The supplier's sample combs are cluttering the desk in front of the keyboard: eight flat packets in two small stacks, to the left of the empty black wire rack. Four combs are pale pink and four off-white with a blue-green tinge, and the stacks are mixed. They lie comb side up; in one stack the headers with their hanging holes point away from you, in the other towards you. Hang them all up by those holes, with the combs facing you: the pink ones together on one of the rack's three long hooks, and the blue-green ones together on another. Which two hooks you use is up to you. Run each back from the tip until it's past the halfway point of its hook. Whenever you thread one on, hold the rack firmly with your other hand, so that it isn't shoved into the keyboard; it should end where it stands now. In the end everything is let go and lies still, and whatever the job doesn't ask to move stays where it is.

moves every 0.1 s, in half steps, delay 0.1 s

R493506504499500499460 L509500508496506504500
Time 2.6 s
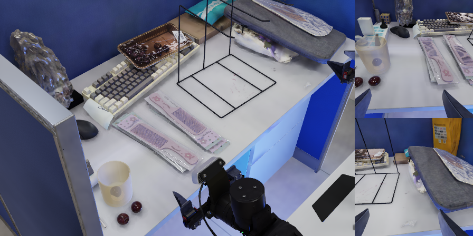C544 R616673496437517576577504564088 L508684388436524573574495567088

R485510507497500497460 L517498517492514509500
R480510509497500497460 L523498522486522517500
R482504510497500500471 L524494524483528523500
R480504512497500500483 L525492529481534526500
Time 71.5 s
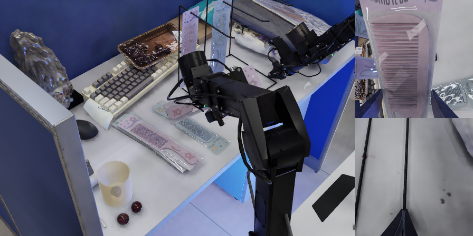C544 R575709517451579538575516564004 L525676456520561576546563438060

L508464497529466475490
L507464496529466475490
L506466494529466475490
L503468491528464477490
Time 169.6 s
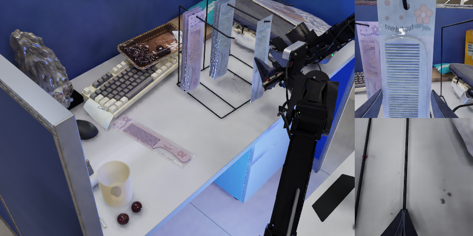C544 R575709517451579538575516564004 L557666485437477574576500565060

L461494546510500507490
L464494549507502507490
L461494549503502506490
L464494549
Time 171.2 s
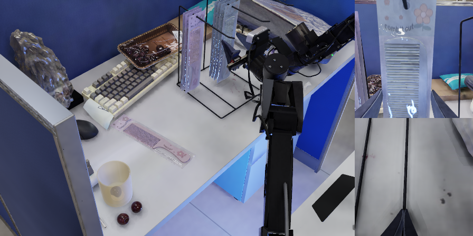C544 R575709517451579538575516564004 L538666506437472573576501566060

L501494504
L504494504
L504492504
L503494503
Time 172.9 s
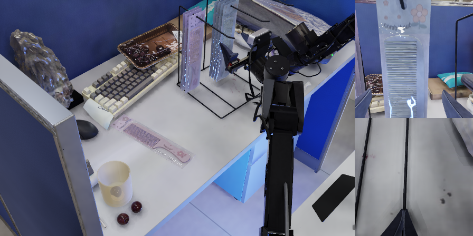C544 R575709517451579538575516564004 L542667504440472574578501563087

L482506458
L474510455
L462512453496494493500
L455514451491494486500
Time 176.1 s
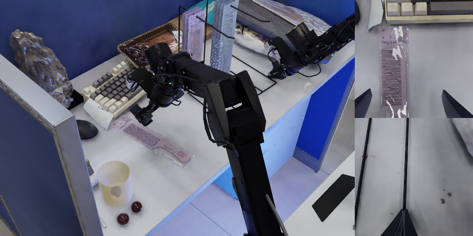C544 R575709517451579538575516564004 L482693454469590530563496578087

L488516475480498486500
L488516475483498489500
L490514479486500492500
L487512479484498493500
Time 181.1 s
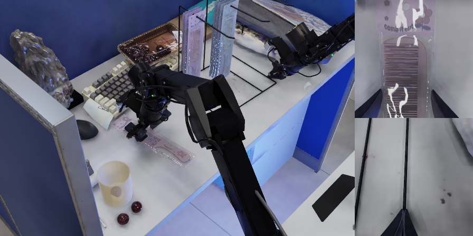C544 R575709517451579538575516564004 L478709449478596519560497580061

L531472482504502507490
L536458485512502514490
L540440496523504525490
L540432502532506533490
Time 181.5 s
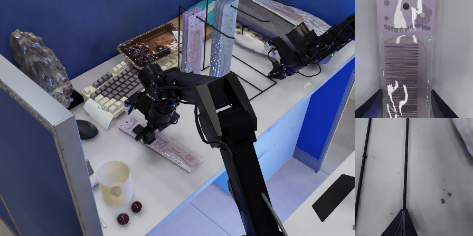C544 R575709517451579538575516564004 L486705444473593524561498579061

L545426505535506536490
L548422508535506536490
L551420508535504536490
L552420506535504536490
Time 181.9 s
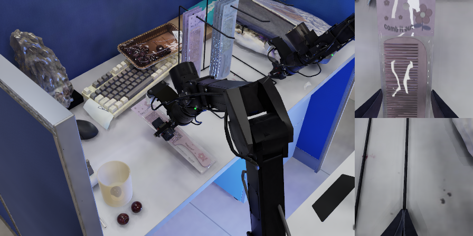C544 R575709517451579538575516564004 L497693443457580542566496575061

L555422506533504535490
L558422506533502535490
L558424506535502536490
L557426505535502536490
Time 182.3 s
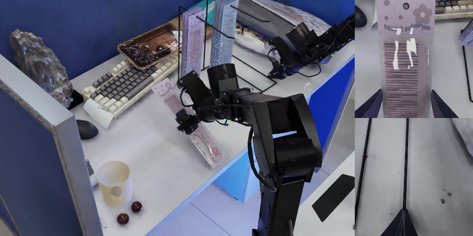C544 R575709517451579538575516564004 L509682443444560558570496571061

L554428505535504536490
L554430505535504536490
L550434506533504535490
L548438505533502535490
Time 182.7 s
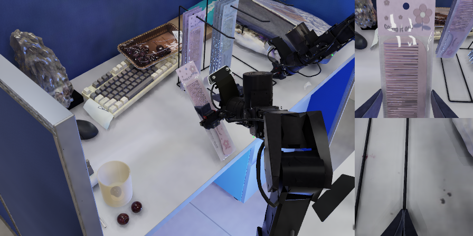C544 R575709517451579538575516564004 L521672444438535570574499567061

L544444503535502536490
L540452502535504533490
L523464502523502522490
L521466501523502522490
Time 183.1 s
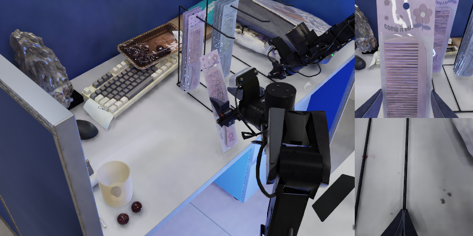C544 R575709517451579538575516564004 L529666444436511576577501564060

L524474501524502524490
L523478500522502521490
L520474500520502517490
L518480498516502512490
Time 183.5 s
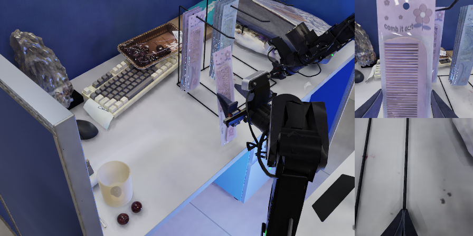C544 R575709517451579538575516564004 L532664445437494577577503564060

L520486500512502511490
L514486500511502508490
L504490504509500505490
L496492507506498503490
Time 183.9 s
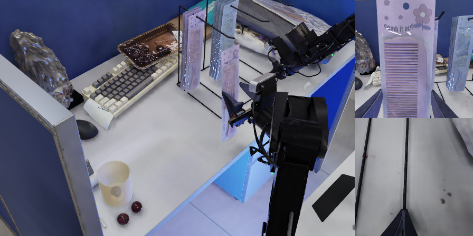C544 R575709517451579538575516564004 L535664445438487577577504563060

L493492513
L495492509
L499492504
L503494503
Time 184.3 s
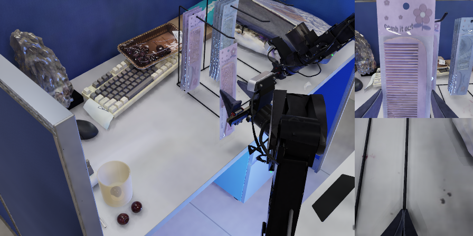C544 R575709517451579538575516564004 L533663446437487576576504564060

L503494503
L503494503
L503494503
L503494503
L501496501
hold
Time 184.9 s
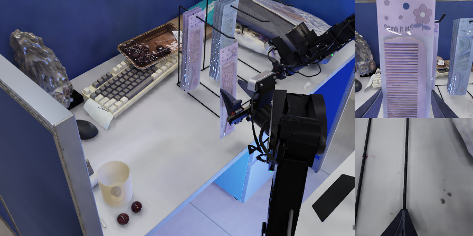C544 R575709517451579538575516564004 L534663446437486577577504564060

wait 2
L516498515503502500490
L533498532504506499490
L540500539504506499490
L535504539501506499490
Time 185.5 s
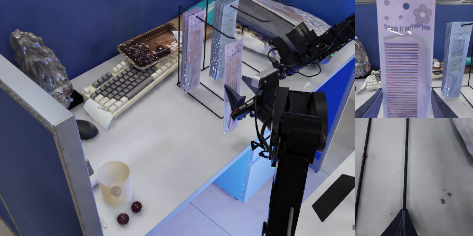C544 R575709517451579538575516564004 L539662451440484578579502561061

L519504524
L507508521500500500490
L503510525
L498510526500496500490
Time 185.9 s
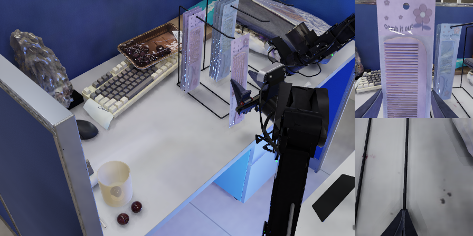C544 R575709517451579538575516564004 L541663456441484579580501560061

L491508521
L490508513500496500490
L490508510499496499490
L492508511
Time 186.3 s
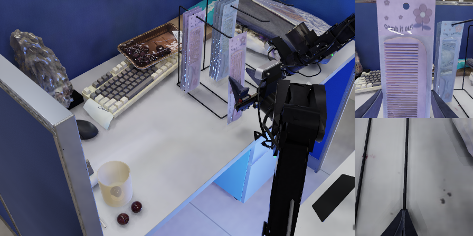C544 R575709517451579538575516564004 L540664460439483578579501562061

L492508509499496499490
L492510509
L492508509500496500490
L490508510
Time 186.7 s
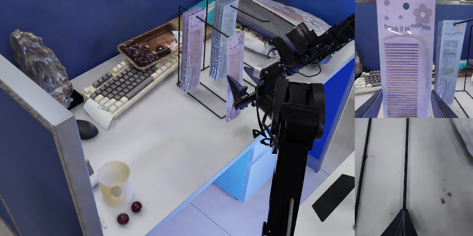C544 R575709517451579538575516564004 L539664461438483577578501563061

L490506510501496499490
L494502506
L496504501
L499504499
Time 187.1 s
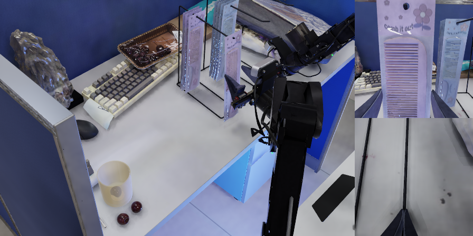C544 R575709517451579538575516564004 L538665463437482576577500564061

L499504499
hold
hold
hold
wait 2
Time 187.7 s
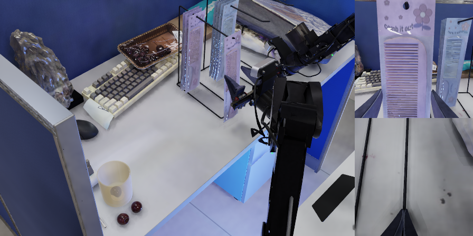C544 R575709517451579538575516564004 L538665463436483575576500564061

hold
L488506516501500501490
L477512533503500503490
L470508543506500506490
L467500546509502508490
L459494552510502510490
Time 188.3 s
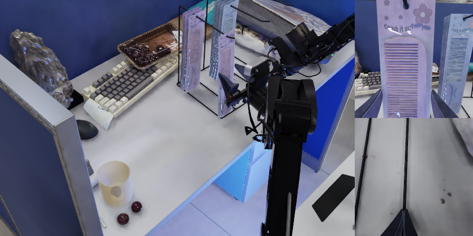C544 R575709517451579538575516564004 L532667470436479574576499566061

L454494556509502511490
L465494545507502510490
L470494540503502506490
L471492539
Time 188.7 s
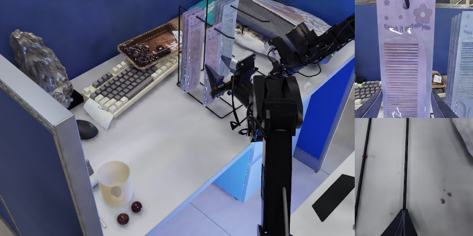C544 R575709517451579538575516564004 L525666478437472572576499565061

L471494539
L482500524
L489500520
L489498520
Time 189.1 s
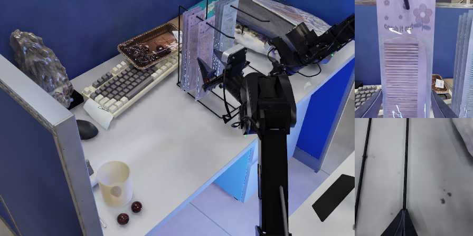C544 R575709517451579538575516564004 L521665483437472572576499565061

L485498522
L486498517
L490500516
L490498516
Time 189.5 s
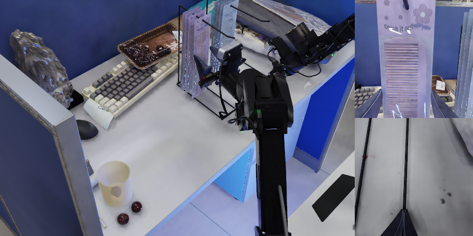C544 R575709517451579538575516564004 L518665486437472572576500566061

L490498516
L490498516
L495498511
L497500506
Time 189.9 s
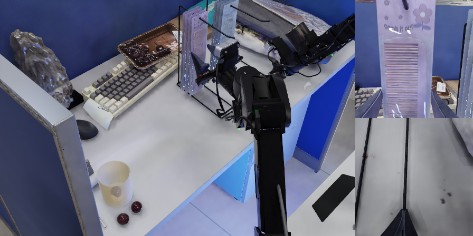C544 R575709517451579538575516564004 L516665489437472573576500565061

hold
hold
hold
R500500500500500500524 L501498501500502500528
R500502500500500500524 L503500500500500500528
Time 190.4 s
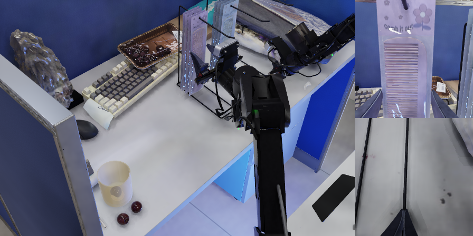C544 R574709517451578538575516564009 L516665489438472573576500565066

R501502501499502499518 L510500490500500500521
R506504503 L517502480
R511492505 L533504460497500497500
R516480507 L544500445499498496500
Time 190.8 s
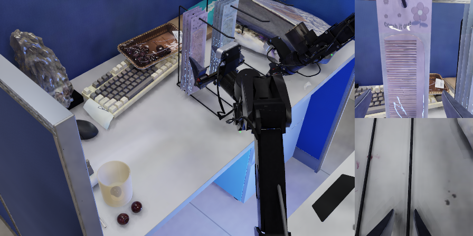C544 R574709516451579537575517565026 L519668486438474574577501564087

R514476505 L543498447499498496500
R513458501 L541504445493498493500
R516440498504496507500 L540506441488496489500
R513440498506496508500 L534504450488496489500
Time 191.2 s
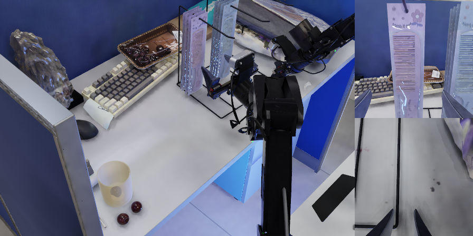C544 R581705516456582537577514562026 L528668475437480575577501564087

R518448490504496510500 L530506460488498489500
R522454483503494508500 L522508463487498490500
R518454484503494508500 L523508467488498489500
R510462490503496508500 L518506476491498492500
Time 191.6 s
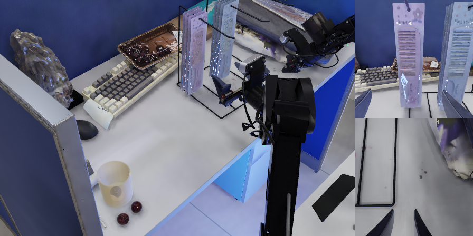C544 R588699513455581538577514562026 L534669469436489576577500564087

R505470491503496508500 L511506480493498493500
R503474491503496508500 L507504484493498496500
R500474492504494510500 L505502486496498496500
R497474494504494510500 L505502489496498496500
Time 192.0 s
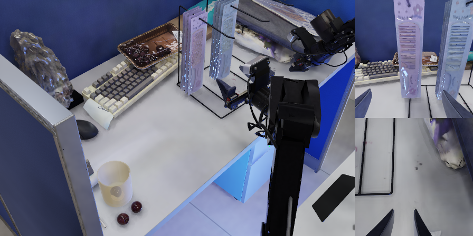C544 R592697511456582537577514562026 L536669466436494576577500564087

R496474496504496510500 L505502489
R494476497504496510500 L505500489496498499500
R496476496504496510500 L504502487496498499500
R493476499504496510500 L503500489
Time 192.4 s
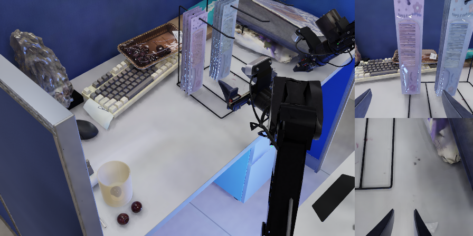C544 R594696510456581537577514562026 L537670465436496576577500564087

R487478499503496508500 L501500493
R484480502503496508500 L500500494
R483480503504496510500 L499500496
R480478506504496510500 L499500496
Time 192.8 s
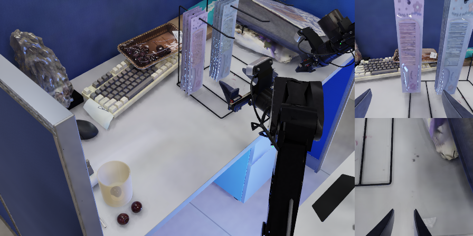C544 R595696509456582537577514562026 L537670465436497576576501564087

R480480506504494510500 L499500496
R480480506504496510500
R483482506506496508500
R489486506504498507500
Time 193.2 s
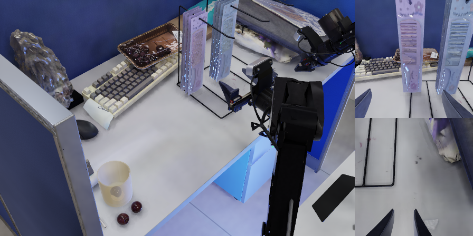C544 R594695509453580537576515563026 L537670464435497576576501565087

R494492503
R497496500
hold
hold
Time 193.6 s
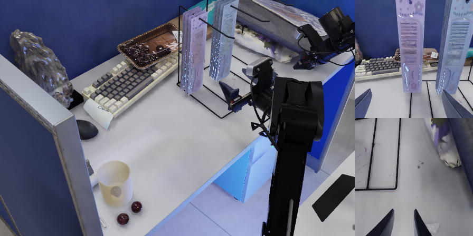C544 R593694510451579538575516564026 L537670464435497576576501565087

hold
hold
hold
hold
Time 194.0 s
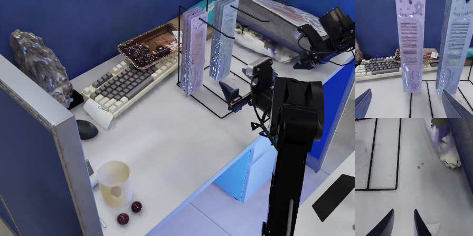C544 R593693510451579538575516564026 L537670464435497576576501565087

hold
hold
hold
hold
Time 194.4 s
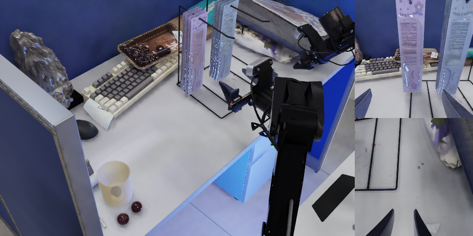C544 R593693510451579538575516564026 L537670464435497576576501565087

hold
hold
hold
hold
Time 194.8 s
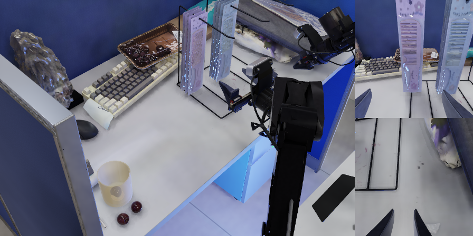C544 R593693510451579538575516564026 L537670464435497576576501565087

done
